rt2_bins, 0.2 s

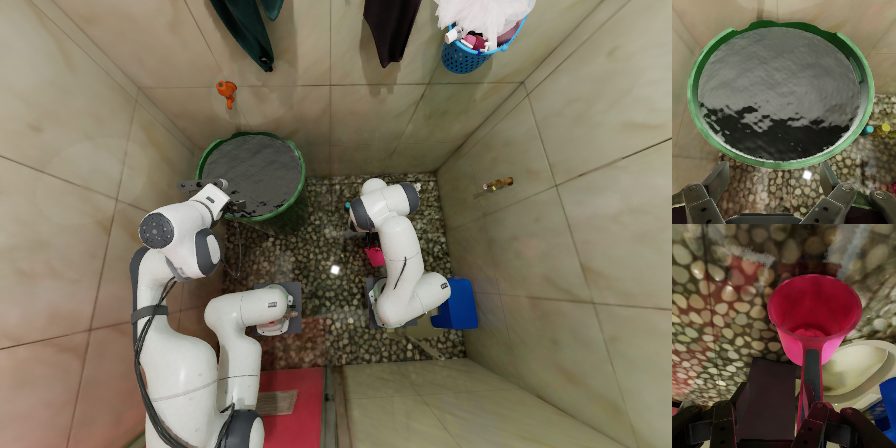R 257 -268 223, -56 -9 -83, 24 -97 -5, 56. L 351 340 812, 48 1 -88, 3 -100 0, 87. Camera 69 -5 1544, 25 -3 -97, -6 -100 2

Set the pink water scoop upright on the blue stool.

0 128 130 127 126 132 128 66 128 128 128 128 128 128 1
